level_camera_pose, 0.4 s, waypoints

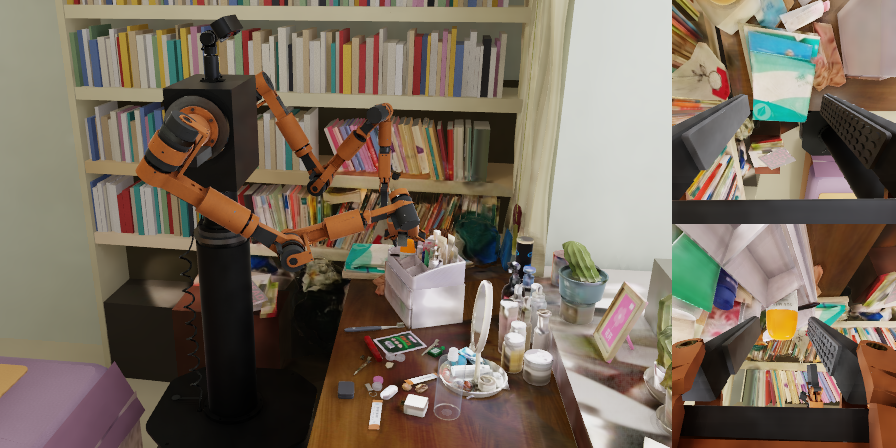R 211 743 1860, 15 69 71, -98 1 20, 53. L 167 720 2161, 2 100 0, -11 0 -99, 73. Camera 964, 0 34 94, 100 0 0
R553686715515569571402501520053 L542680790502600500489500401073

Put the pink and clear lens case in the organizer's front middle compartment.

R538681679511584552402501518055
